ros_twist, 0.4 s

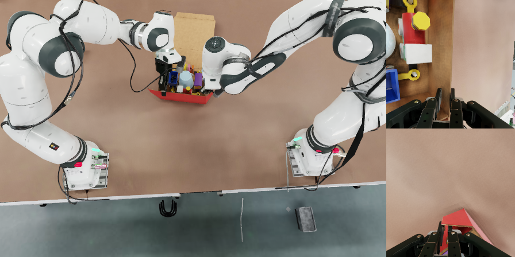R 274 -81 76, 0 0 -100, -67 74 0, 11. L 276 140 80, -57 11 -82, -80 14 58, 19. Camera -255 16 1139, 31 0 -95, -6 -100 -1

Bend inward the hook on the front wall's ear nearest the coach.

right_twist: {linear: {x: 0.001, y: 0.000, z: 0.003}, angular: {x: 0.00, y: 0.00, z: 0.00}}
right_gripper: {position: 0.012}
left_twist: {linear: {x: 0.000, y: 0.000, z: 0.000}, angular: {x: 0.00, y: 0.00, z: 0.00}}
left_gripper: {position: 0.018}
